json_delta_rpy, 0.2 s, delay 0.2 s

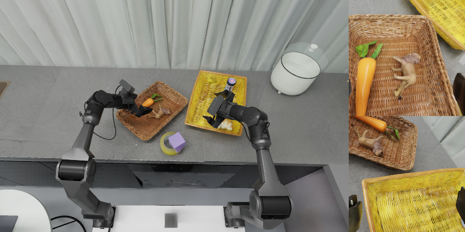R 369 -177 229, 64 51 -58, 76 -51 40, 96. L 431 127 170, 44 -65 -62, -78 -61 9, 111. Camera -86 -10 874, 53 -1 -84, -1 -100 1

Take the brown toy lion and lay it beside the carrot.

{"right": {"rotation": {"roll": 0.0, "pitch": 0.1, "yaw": 0.1}}, "left": {"position": {"x": 0.1, "y": 0.2, "z": 0.3}, "grip": 0.96}}
